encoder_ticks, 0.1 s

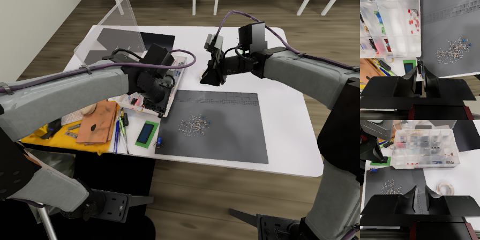R joints 21 127 100 -16 -51 -36, 472 -6 123, 16 89 -43, 98 -18 0, 22. L joints -28 103 77 -44 -6 -15, 335 141 90, 35 -7 -93, -21 -98 -1, 18. Camera 62 2 564, 45 12 -89, 13 -99 -7
2284,3491,3184,1866,1470,1641,22,1730,3216,2923,1543,1981,1876,18

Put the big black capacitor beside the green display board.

2284,3491,3184,1866,1470,1641,22,1687,3129,2830,1565,1954,1833,6
